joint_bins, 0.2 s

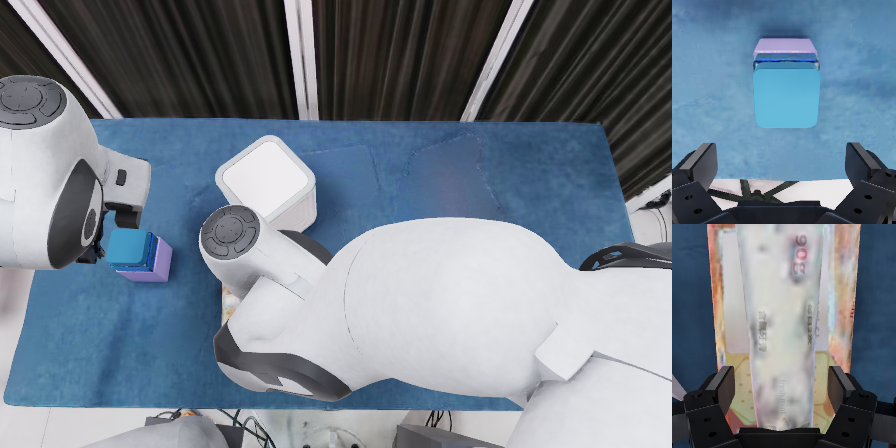R joints 30 15 23 -140 -12 153 98, 282 148 66, -1 0 -100, -98 -17 1, 62. L joints 24 -26 -6 -160 16 136 47, 338 398 208, -2 25 -97, -100 -9 0, 83. Camera 123 14 864, 36 3 -93, 10 -100 0

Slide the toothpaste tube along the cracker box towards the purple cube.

128 128 128 128 128 128 128 186 128 128 128 127 129 129 127 248
